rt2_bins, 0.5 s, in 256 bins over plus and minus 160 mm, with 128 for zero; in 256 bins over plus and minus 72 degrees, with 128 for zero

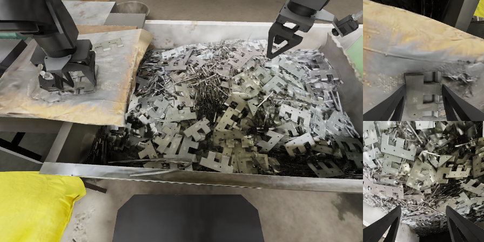R 588 -214 245, 5 7 -100, -85 52 -1, 65. L 508 271 206, -1 6 -100, -17 98 6, 51. Base. Camera 219 23 503, 51 0 -86, 0 -100 0

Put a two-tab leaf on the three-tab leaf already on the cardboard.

0 128 128 128 128 128 128 87 131 128 129 127 128 129 161 128 128 128
